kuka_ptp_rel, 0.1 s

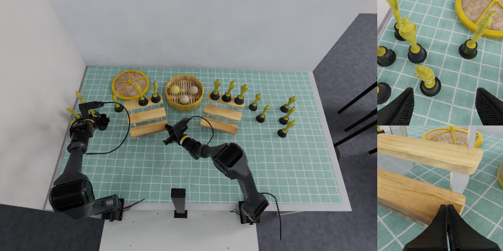R joints 44 123 -59 1 -43 1, 387 81 69, 70 65 -29, 68 -73 -1, 0. L joints 14 82 -54 -1 25 0, 372 406 164, 65 18 -74, 26 -96 0, 65. Camera -89 -18 1022, 46 -1 -89, 2 -100 2

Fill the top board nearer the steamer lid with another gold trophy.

R: PTP_REL {A1 -0.07, A2 -0.04, A3 -0.03, A4 -0.14, A5 0.14, A6 0.15}
R: GRIP(0.2)
L: PTP_REL {A1 0.31, A2 0.05, A3 0.20, A4 0.67, A5 -0.28, A6 -0.85}
L: GRIP(65.7)
